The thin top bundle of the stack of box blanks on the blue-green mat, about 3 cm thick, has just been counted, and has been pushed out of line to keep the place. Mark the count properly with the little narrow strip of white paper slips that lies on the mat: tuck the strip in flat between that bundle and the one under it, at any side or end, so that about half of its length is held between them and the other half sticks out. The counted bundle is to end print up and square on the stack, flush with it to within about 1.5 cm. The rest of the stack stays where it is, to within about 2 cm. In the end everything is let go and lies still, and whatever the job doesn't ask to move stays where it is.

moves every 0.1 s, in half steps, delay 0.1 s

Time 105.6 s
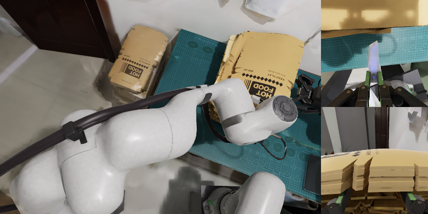C572 R626715343410500543543500590091e652671208 L579721293499600500590501456016e468623260

L528502547
L538502555
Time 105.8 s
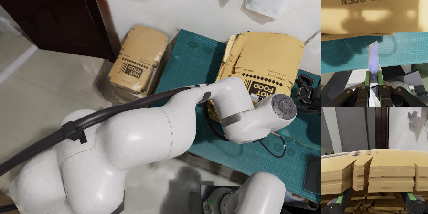C572 R626715343410500543543500590091e652671208 L579720296500600501590501457016e468623261

L546506558
L551512558496504502490
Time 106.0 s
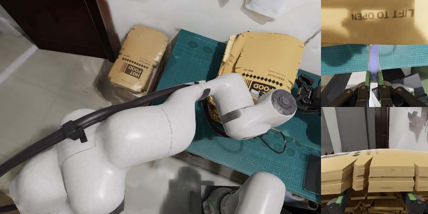C572 R626715343410500543543500590091e652671208 L580719299500600502590501457016e469625262

L552518557496506502490
L549522550496504500490
